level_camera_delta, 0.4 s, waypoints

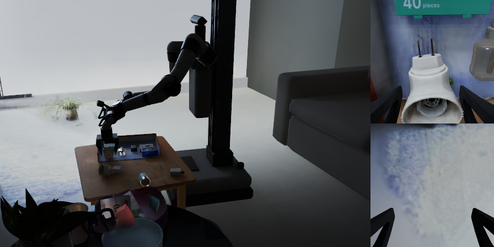R -538 783 2188, -77 64 -4, -22 -22 95, 89. L -393 785 1718, 1 100 0, 98 -1 19, 66. Base. Camera 820, 0 34 94, 100 0 0

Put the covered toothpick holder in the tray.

R500500500 L498473504500501501501 B500500500
